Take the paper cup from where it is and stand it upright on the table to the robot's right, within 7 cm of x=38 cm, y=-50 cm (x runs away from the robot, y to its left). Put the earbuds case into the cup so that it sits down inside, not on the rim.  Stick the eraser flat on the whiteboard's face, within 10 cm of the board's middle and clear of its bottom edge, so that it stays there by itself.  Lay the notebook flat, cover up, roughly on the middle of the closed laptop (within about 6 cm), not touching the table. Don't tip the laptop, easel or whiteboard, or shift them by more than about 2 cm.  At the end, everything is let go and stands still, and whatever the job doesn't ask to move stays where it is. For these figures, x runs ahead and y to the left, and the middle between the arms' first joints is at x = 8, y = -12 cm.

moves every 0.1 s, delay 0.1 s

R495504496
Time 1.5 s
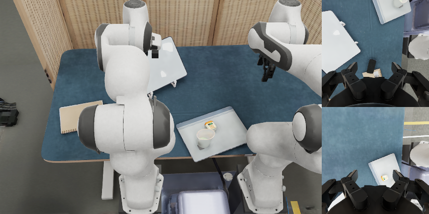C554 R604737461499600498499498400085e605652343 L479739461500600497497497400085e478652344

R490508493500500499500
R477518484501500497500
R467524478501499495500
R459532470501499494500
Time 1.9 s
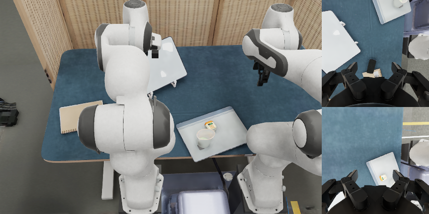C554 R597742456503600498499498400085e605654341 L479739461500600497497497400085e478652344

R457533470501500494500
R456534469501500494500
R456534469501500494500
R456533470501499495500
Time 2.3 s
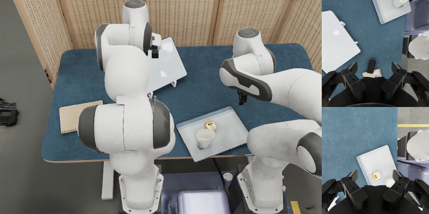C554 R579756443512599499500498400085e606657336 L479739461500600497497497400085e478652344

R456534470501499495500
R455535470501500494500
R455535470501500494500
R460534474500500495500
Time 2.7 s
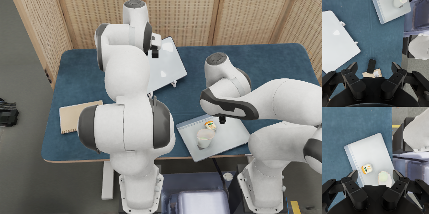C554 R561771430521598500502500400085e605654341 L479739461500600497497497400085e478652344

R466533478500500496500
R480531488
R491530496
R500521502
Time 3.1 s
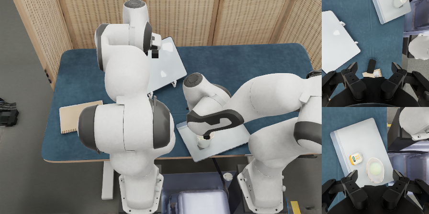C554 R550784422526597500502500400085e597649354 L479739461500600497497497400085e478652344

R500514501
R499504501
hold
hold
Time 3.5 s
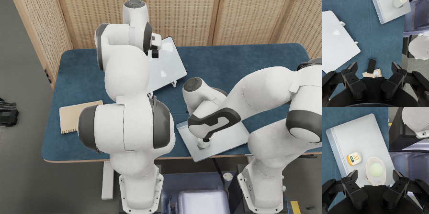C554 R550789422526597500502500400085e594647360 L479739461500600497497497400085e478652344

hold
R500508500500498500500
R501514499500496500500
R502522499500497500495
R503523500500498500495
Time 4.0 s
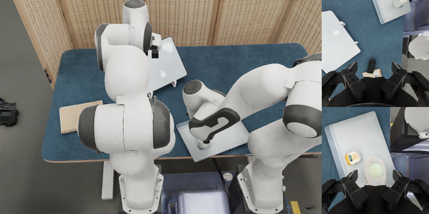C554 R550793422526597501506500400084e592647364 L479739461500600497497497400085e478652344

R501518500500499500460
R501512501500500500460
R500504501501500500460
R500501500501500500460
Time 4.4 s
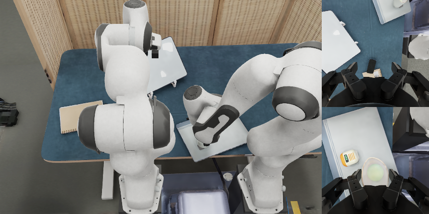C554 R551799422526597501507499400062e588646374 L479739461500600497497497400085e478652344

R500500500500500500460
R501500500500500500460
R501500500500500500460
R501500500500500500460
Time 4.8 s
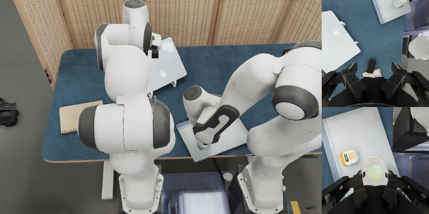C554 R550799422526597502507500400049e588646374 L479739461500600497497497400085e478652344

R501492500
R501485500
R501472501
R503466502
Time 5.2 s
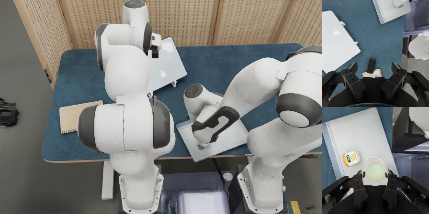C554 R551795422526597502507500400049e590647368 L479739461500600497497497400085e478652344

R515475515499506500490
R525489526499512500490
R537501540499517500490
R541502547500518500490
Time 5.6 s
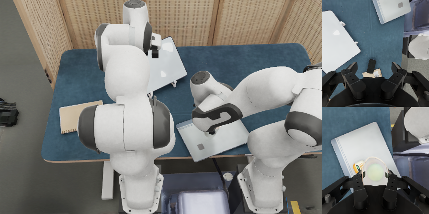C554 R559787430526597498494500400049e594648359 L479739461500600497497497400085e478652344

R543501549500519500490
R543502548499519500490
R547501543499519500490
R551501538500520500490
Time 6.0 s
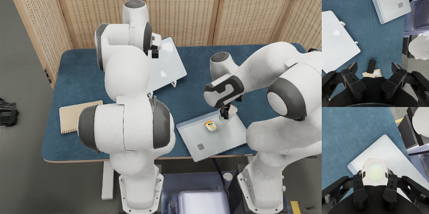C554 R579788449524597490464500407049e591646373 L479739461500600497497497400085e478652344

R557501527501520500490
R559502520500520500490
R562502510500520500490
R563502505500519500490
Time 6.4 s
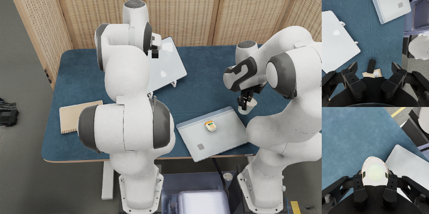C554 R604788459519597484437500423049e596645384 L479739461500600497497497400085e478652344

R560502499500517500490
R556502498500517500490
R545507499500514500490
R536512499500510500490
